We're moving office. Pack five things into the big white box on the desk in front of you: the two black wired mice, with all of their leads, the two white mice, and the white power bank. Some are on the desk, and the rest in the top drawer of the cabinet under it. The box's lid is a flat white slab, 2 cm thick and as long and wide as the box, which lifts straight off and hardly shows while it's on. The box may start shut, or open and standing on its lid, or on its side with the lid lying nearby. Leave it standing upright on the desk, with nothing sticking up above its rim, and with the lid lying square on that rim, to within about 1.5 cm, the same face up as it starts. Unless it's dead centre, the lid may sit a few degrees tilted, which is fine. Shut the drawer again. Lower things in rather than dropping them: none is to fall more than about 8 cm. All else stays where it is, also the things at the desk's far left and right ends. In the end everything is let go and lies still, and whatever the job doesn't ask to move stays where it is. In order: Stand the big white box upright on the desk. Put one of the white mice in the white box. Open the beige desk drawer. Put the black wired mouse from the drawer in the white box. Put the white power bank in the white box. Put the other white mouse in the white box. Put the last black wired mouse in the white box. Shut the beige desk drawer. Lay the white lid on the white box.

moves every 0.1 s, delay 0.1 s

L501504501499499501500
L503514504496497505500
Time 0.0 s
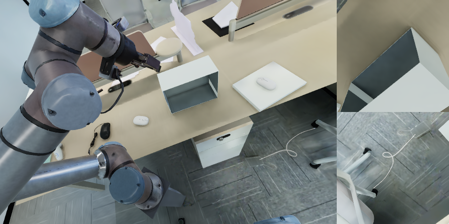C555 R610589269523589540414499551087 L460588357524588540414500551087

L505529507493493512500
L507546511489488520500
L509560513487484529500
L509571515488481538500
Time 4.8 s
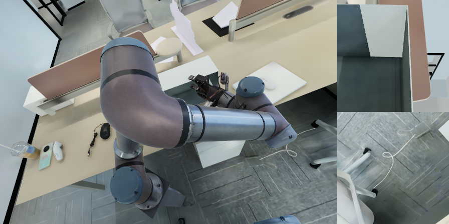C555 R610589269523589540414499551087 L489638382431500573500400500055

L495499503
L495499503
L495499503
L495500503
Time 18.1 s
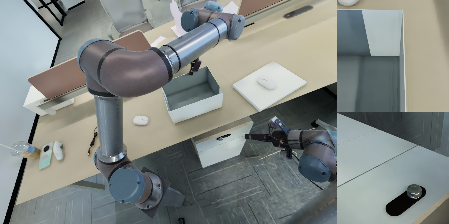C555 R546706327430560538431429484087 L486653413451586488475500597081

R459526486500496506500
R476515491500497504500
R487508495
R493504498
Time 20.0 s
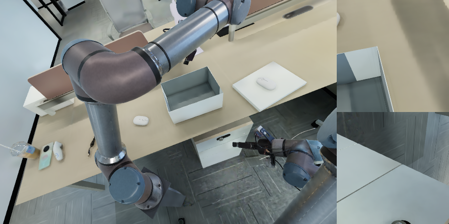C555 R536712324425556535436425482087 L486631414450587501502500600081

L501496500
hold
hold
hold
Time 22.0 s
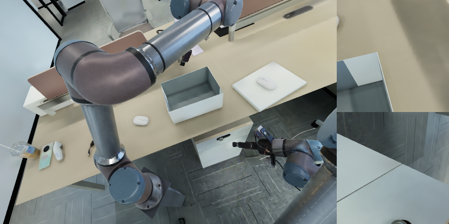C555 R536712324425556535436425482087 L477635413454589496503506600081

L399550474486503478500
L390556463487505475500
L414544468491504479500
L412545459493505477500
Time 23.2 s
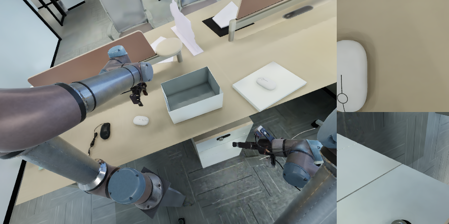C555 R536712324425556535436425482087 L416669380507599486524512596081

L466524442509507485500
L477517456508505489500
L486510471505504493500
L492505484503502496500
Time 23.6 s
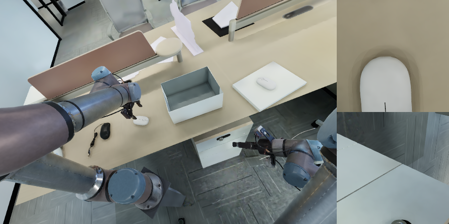C555 R536712324425556535436425482087 L408675367518598492529502596081

L496502492502501498500
L498501497
hold
hold
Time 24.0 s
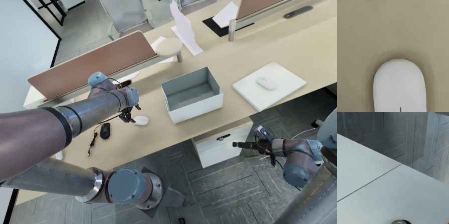C555 R536712324425556535436425482087 L407676365520598493530500595081

hold
hold
hold
hold
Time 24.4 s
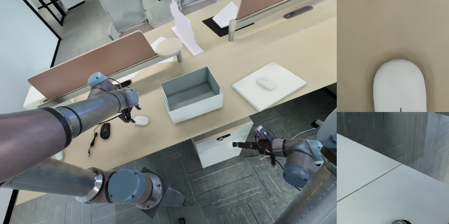C555 R536712324425556535436425482087 L407675365520598494530500595081

hold
R496503503500500500470 L500505500501500505500
R492506505500500500470 L499511499503499510500
R488509507500500500470 L498517499504498514505
R486511508 L497521499505497517505
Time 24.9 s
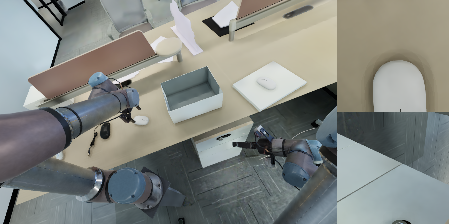C555 R535713324425556535436425482070 L407677365515599495530500595081

R485512509500500500487 L497523499505497516506
R484512509 L497524499504497514506
R484512509 L498524499503498509500
R483512509 L499525499501498506500
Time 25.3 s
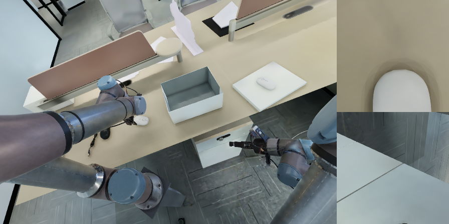C555 R531716326425556535436425482057 L406682364503600499528500596087

R483512509 L499524499501499503500
R483512509 L500522500
R483512510 L500517500500499501460
R483512510 L500511500500499501460
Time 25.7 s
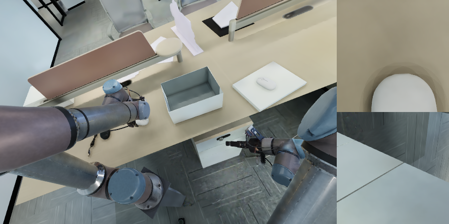C555 R528719328425556535436425482057 L406688364500600500528500596087

R483512510 L500507500500499500460
R483512510 L500504499
R485511509 L500502499500499500460
R486509509 L500501499499499500460
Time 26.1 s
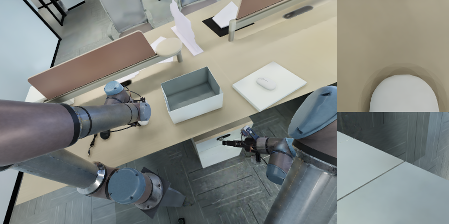C555 R524722331425556535436425482057 L406689365500600501528499596058

R488508508 L500496499499499500460
R488507508 L500490499499500500460
R491505506500500500460 L500484499499500500460
R494504504500500500460 L500478501
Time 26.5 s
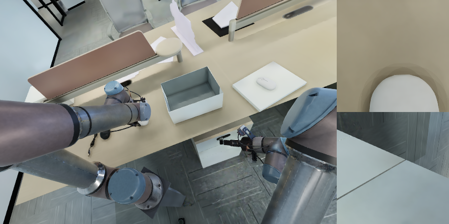C555 R521724333425556535436425482057 L406688364500600500527500596058

R496502503500500500460 L500476501
R498501502 L500475501
R499500501500500500460 L500475501
R501500499500500499474 L500475501500499500490
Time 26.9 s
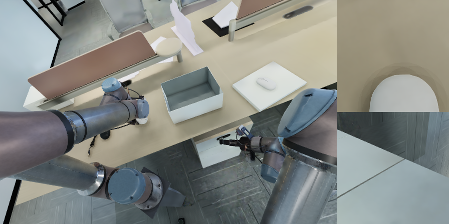C555 R520724333425555535436425482024 L406683364500600500527500596058

R500500500500500500476 L500500500500500500490
R500500500500500500479 L500500500
R500500500500500500485 L500504500
L500503499
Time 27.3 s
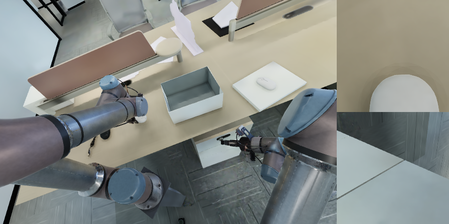C555 R520724333425556535436425482000 L406681364500600500527500596058

hold
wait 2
L500494500
L499488500500499500490
L499488500
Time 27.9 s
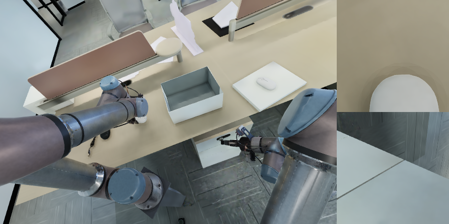C555 R520724333425556535436425482000 L406681364500600499527501596058

L500483501500495500490
L500481501500491500490
L500478501500487500490
L500476501501485500490
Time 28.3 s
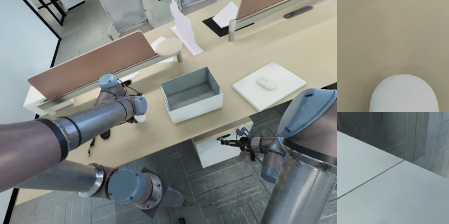C555 R520724333425556535436425482000 L406677364500600499523501597058

L500475502501484500490
L500474502501484500490
L500474502500484500490
L500474501500484500490
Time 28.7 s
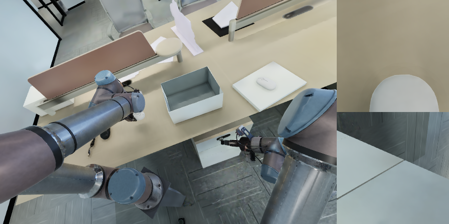C555 R520724333425556535436425482000 L406671364500600500510500599058

L500474501500484500490
L500474501500483500490
L500474501500483500490
L500474501500483500490
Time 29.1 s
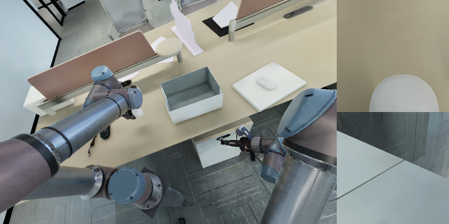C555 R520724333425556535436425482000 L406666364500600499497501600058

L500474501501483500490
L500474501501484500490
L500474501501484500490
L500474501500484500490
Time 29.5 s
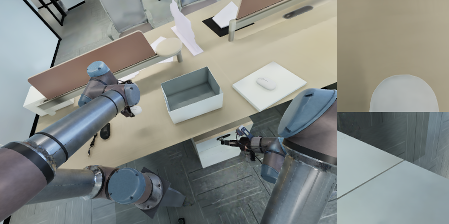C555 R520724333425556535436425482000 L406660364500600500483500599058

L499480501500487500490
L499486501500491500490
L500491501500495500490
L500494501
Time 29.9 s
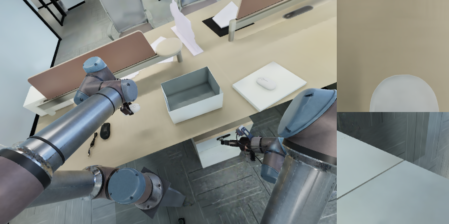C555 R520724333425556535436425482000 L406656364500600499474501596058

L500496501
L500497501
L500498501
hold
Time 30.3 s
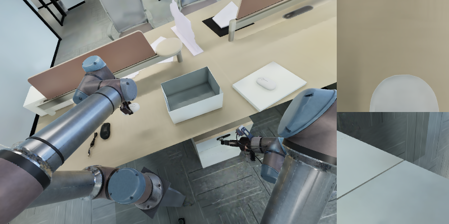C555 R520724333425556535436425482000 L406655364500600499473501596058

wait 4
L513498505499500499490
L548492519495501497490
L598484532490502495490
L649478537484503493490
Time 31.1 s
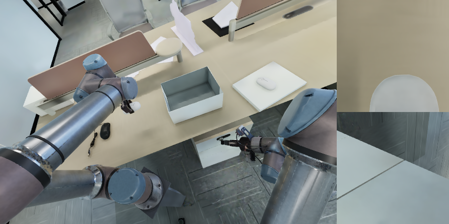C555 R520724333425556535436425482000 L412653367502600498473503596058

L631481530486503495490
L600486519489502496490
L614486509487502498490
L624485501486502499490
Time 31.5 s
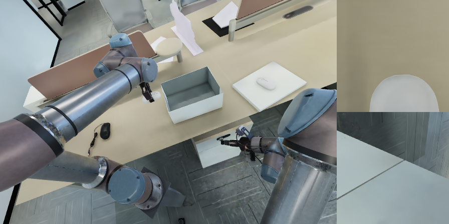C555 R520724333425556535436425482000 L442649374506599486475515596058

L605488498488501499490
L592490494490501500490
L561494494493501500490
L537497495496501501490
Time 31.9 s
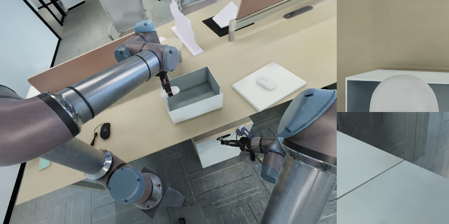C555 R520724333425556535436425482000 L467646374507597477477524594058

L521498497
L510499498
L505500499
L503500499
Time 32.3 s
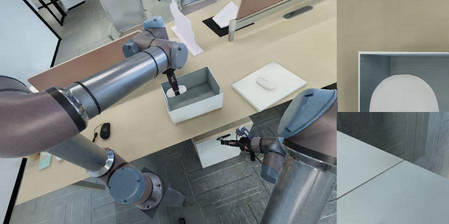C555 R520724333425556535436425482000 L472645373506597475477526594058

L501501500
hold
hold
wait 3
R500500501500500500540 L499506500
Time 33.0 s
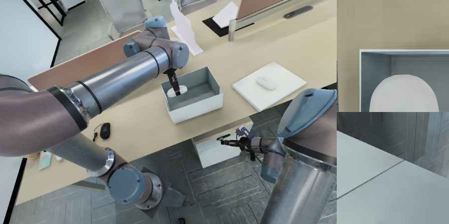C555 R520724333425556535436425482000 L472645373506597475477526594058

R500500501500500500540 L499512500
R500500500500500500540 L499518500
R500500500500500500540 L499522500
R500500500500500500533 L500524500
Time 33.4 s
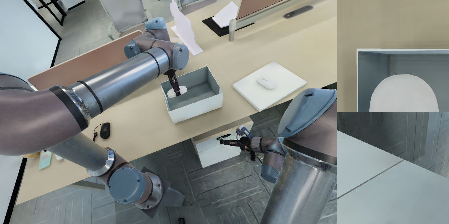C555 R520724333425556535436425482033 L472648373506597475477526594058

R500500500500500500517 L500524499
R499499502500500500509 L500525499
R498498505500500500509 L499525499
R497498507 L500525499
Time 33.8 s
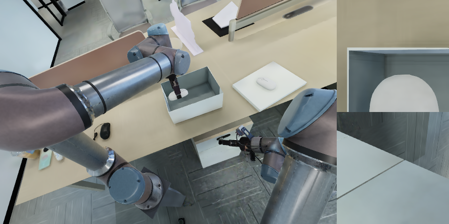C555 R520724333425556535436425482050 L472654373506597475477526594058

R496497508 L500525499
R496498507501500499460 L500525499
R497498505501500499460 L500525499
R498499503501500499460 L500525499
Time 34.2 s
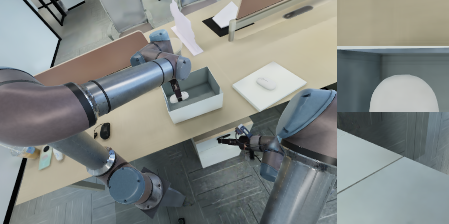C555 R519724335425556535436425482049 L472660373506597475477526594057

L500525499
R500500500500500500467 L500525499
R500500500500500500475 L500500500
R500500500500500500475 L500500500
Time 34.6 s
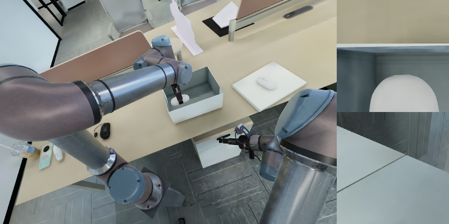C555 R519724335426557536435426482026 L472665373506597475477526594057

R500500500500500500474 L500496500
L500496501
L500498500
hold
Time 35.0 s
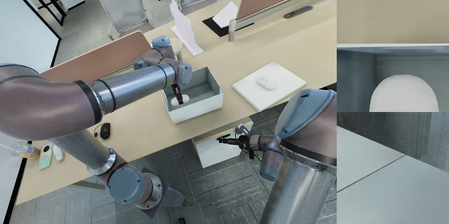C555 R519724335426557536435426482026 L472664373506597475477526594057

hold
L500505500
L500511500
L500516500
L499522499
L499524499
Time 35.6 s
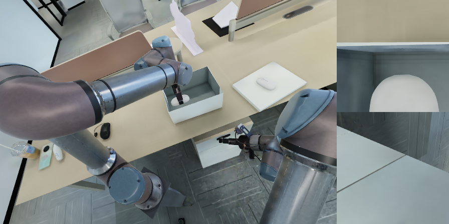C555 R519724335426557536435426482026 L472666373506597475477525594057

L500525499
L500526499
L500526499
L500527499
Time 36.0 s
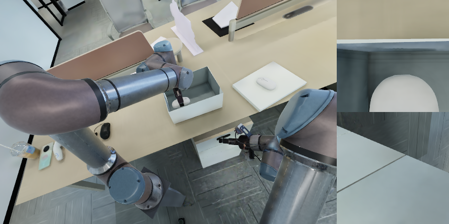C555 R519724335426557536435426482026 L472672373506597475477525594057

L500527499
L500527498
L499527498
L499527498
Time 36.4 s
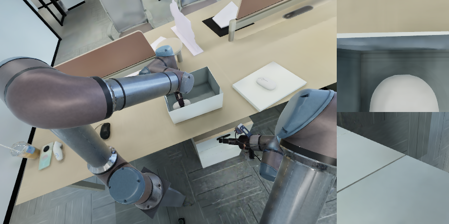C555 R519724335426557536435426482026 L472678373506597475477525594057

L499525499
L500524499
L500518499500500500514
L500513499500500500512
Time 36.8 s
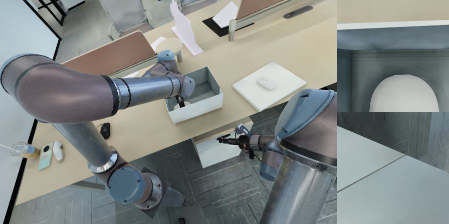C555 R519724335426557536435426482026 L472683374506597475477525594057

L500508499500500500512
L499505498500500500512
L499503498500500500512
L499502498
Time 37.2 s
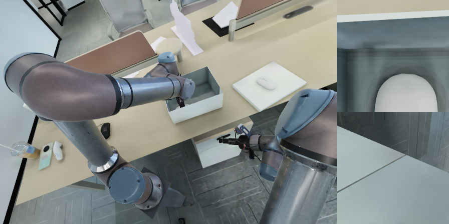C555 R519724335426557536435426482026 L472685373506597476477525594069

hold
hold
hold
hold
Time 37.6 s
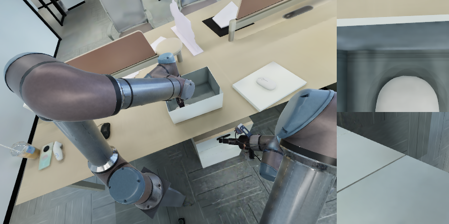C555 R519724335426557536435426482026 L472685373506597475477525594070

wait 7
L501494501
L501488501
L500483501
L500479500
L500478500
L500477500
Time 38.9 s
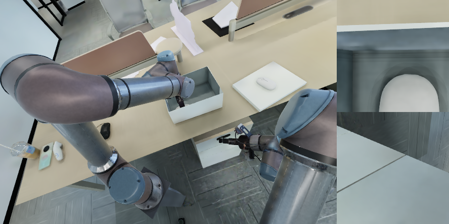C555 R519724335426557536435426482026 L472681373506597475477525594070

L500476500
L500476500
L500476500
L500476500
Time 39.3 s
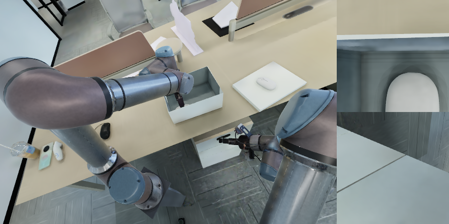C555 R519724335426557536435426482026 L472675373506597475477525594070

L500476500
L500476500
L500476499
L500476499
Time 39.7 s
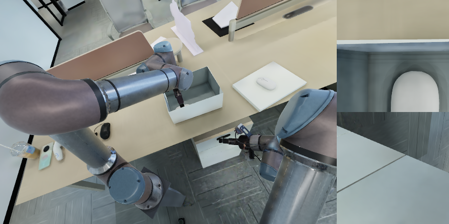C555 R519724335426557536435426482026 L472669373506597475477525594070

L500476499
L500476500
L500476500
L500476500
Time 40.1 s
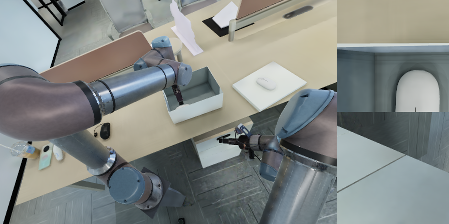C555 R519724335426557536435426482026 L472664373506597475477525594070

L499476500
L499476500
L499476500
L499476500
